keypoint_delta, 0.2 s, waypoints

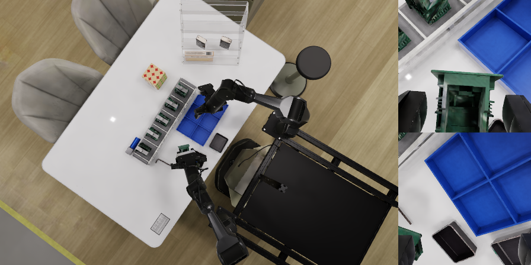R 27 1000 140, -36 88 -30, 83 45 33, 69. L -62 1031 -42, -25 75 62, 97 14 22, 50. Camera 1187, 0 100 5, 100 0 0

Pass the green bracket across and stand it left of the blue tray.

R509498512511514506509506540 L491502506463501490497506479
